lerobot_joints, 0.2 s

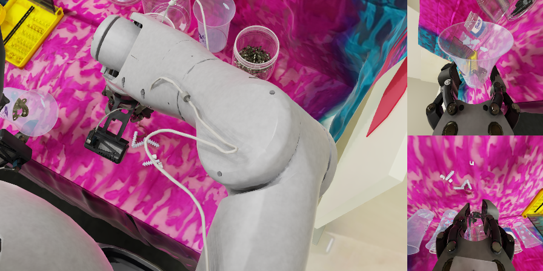R joints 13 -101 -41 -69 -96 -43 -28, 353 106 107, -11 14 -98, -5 99 15, 25. L joints 135 -72 -80 -109 127 37 4, 255 293 115, 98 11 -13, -4 -61 -79, 69. Camera 136 -182 946, 28 15 -95, 48 -88 0
{"right_j1.pos": 13.1, "right_j2.pos": -101.1, "right_j3.pos": -41.0, "right_j4.pos": -68.9, "right_j5.pos": -96.3, "right_j6.pos": -43.0, "right_j7.pos": -28.0, "right_grip.pos": 21, "left_j1.pos": 134.7, "left_j2.pos": -72.1, "left_j3.pos": -80.4, "left_j4.pos": -108.6, "left_j5.pos": 127.5, "left_j6.pos": 36.6, "left_j7.pos": 3.9, "left_grip.pos": 57}

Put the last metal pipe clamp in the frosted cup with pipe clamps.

{"right_j1.pos": 9.8, "right_j2.pos": -109.2, "right_j3.pos": -49.4, "right_j4.pos": -62.3, "right_j5.pos": -106.4, "right_j6.pos": -38.4, "right_j7.pos": -33.3, "right_grip.pos": 22, "left_j1.pos": 134.7, "left_j2.pos": -72.1, "left_j3.pos": -80.4, "left_j4.pos": -108.6, "left_j5.pos": 127.5, "left_j6.pos": 36.6, "left_j7.pos": 3.9, "left_grip.pos": 23}
